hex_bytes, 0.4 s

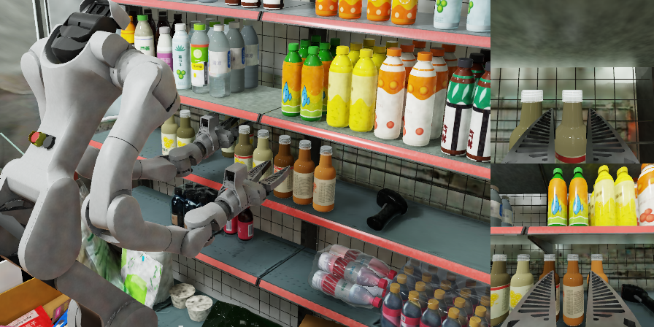R 92 664 1636, 62 -18 76, 77 0 -63, 60. L -6 667 2096, 61 -17 78, 79 0 -62, 60. Camera 822, 0 37 93, 100 0 0

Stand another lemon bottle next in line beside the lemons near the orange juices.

8008008008008008007D57DE8068C280480480581A
